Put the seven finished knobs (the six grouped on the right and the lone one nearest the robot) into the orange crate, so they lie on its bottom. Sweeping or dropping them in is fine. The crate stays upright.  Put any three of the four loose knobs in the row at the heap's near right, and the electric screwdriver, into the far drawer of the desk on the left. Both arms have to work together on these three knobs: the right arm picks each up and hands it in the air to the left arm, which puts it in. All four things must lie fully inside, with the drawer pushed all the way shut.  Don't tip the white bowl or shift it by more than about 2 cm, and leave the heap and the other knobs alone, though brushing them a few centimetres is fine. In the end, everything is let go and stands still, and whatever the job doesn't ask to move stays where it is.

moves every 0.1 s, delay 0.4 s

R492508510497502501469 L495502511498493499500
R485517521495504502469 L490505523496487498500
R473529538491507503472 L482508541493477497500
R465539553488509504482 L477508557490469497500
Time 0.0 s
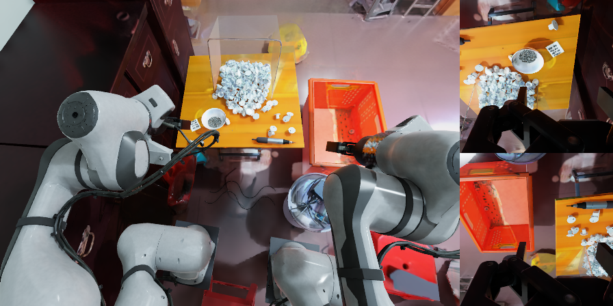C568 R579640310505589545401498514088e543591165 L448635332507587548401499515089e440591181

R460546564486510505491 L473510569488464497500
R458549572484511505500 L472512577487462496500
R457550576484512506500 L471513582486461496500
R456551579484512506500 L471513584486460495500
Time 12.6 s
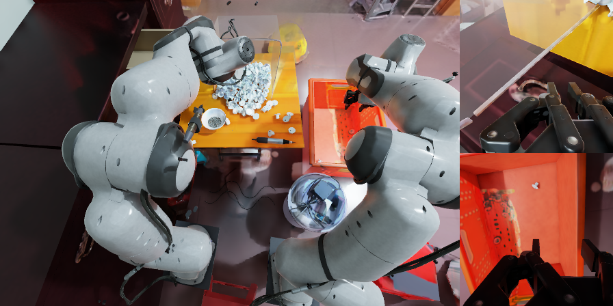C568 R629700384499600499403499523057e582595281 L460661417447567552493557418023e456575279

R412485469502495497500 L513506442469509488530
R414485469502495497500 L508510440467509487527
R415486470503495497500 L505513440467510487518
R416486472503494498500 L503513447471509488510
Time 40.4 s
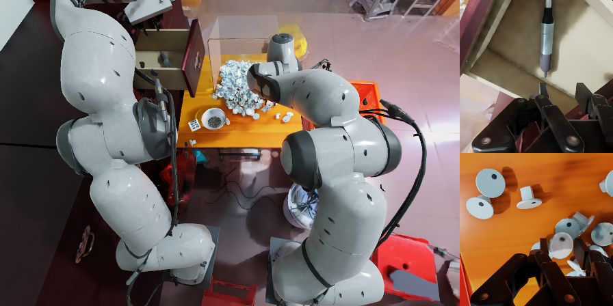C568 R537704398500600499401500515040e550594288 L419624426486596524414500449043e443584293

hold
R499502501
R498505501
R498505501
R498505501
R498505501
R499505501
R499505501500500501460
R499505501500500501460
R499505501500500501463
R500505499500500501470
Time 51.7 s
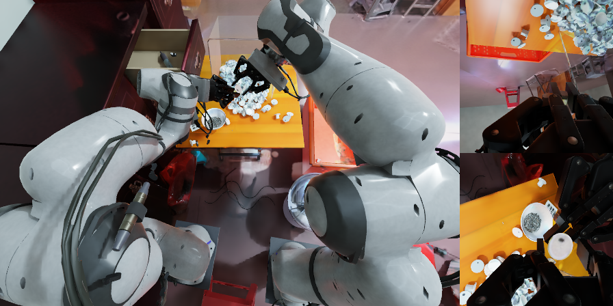C568 R499646373437578493427445541048e552573260 L499651373572559536464487593016e446565243

R502497500 L500499499
R504494500 L499499499
R511489501501500499500 L493494496
R518484502 L487489493
R530492506505499493510 L473478493499498500490
R539504509509499488510 L462468493497495501490
R548528514515499481507 L452458502494488501490
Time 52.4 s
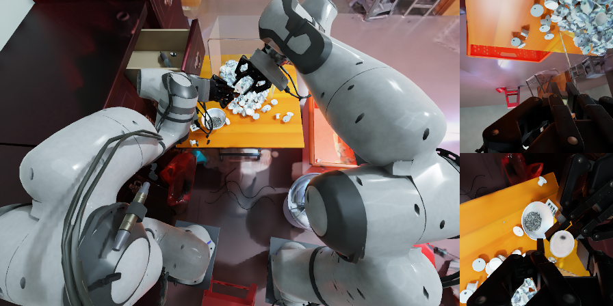C568 R500646374437578494428445541048e553573260 L499651373572559536464487592016e445565243

R553549520520500475500 L447452511491483501490
R556565520523500471500 L444450525489477502490
R557572519524500470500 L442451536487474502490
R555572517525499469500 L443460549485471503490
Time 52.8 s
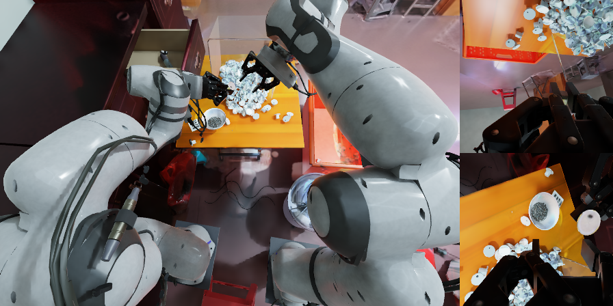C568 R509645376442582499425448540058e553572259 L491647374570560539461486591016e444565239

R555570517525499469500 L444469559485469504490
R546564516521499474500 L447485571484469504490
R536559518518499478500 L448496581484468505490
R521547518512499486500 L448504588484467505490
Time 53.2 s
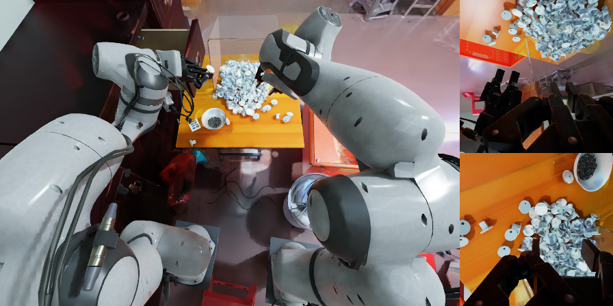C568 R526664385467592519413462532058e553572258 L473631381558565549441492581016e443565235

R510537518508499492500 L448507593485467505490
R501521514505499496500 L448507594486467505490
R499509511503500498500 L447506595486467504490
R497501509 L451511587486470504490
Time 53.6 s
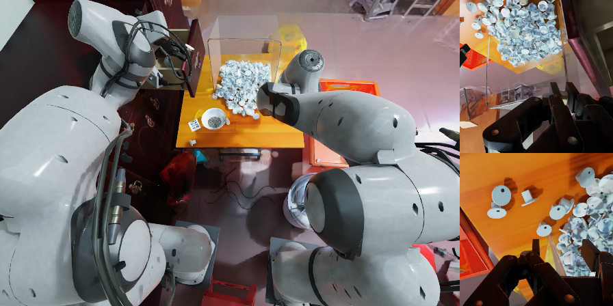C568 R541684390492592538405481526058e553573261 L456624398539574554420499560016e446565246

R497498508 L453516579485473504490
R497498508 L463529562486479504490
R498498508 L472539548487484503490
R498499507 L482551533488490503490
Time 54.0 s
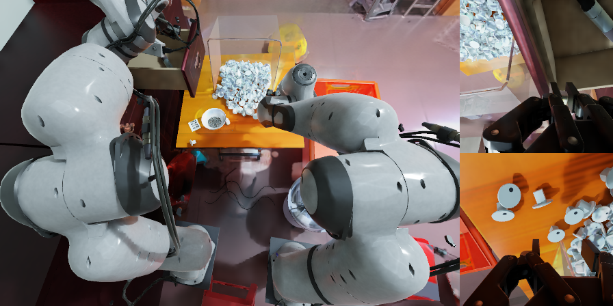C568 R543692391495591541405484525058e553576266 L441625421518582554405501531016e447570269

R498501505 L488557522488494502490
R499502504 L491558514488496502490
R500502502 L492556509488497502490
R501501501 L493548506489497502490
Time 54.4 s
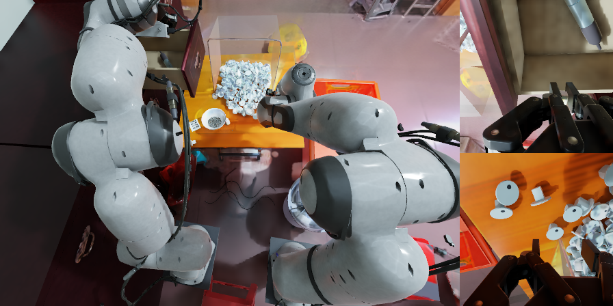C568 R543691392496590542405484525058e552576266 L432633438506589546401500513016e447581289

R501500501 L493542504489497502490
L493532503490497501490
L493525503491498501490
L493515502494498501490
